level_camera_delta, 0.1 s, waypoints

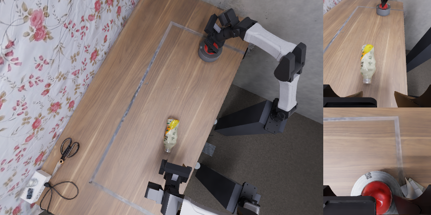R 286 920 526, -46 86 22, 43 1 90, 74. L 60 853 -108, 21 64 74, 97 -2 -26, 74. Camera 987, 0 98 18, 100 0 0

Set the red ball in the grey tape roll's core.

R499494500500499501500 L501500500500501501500
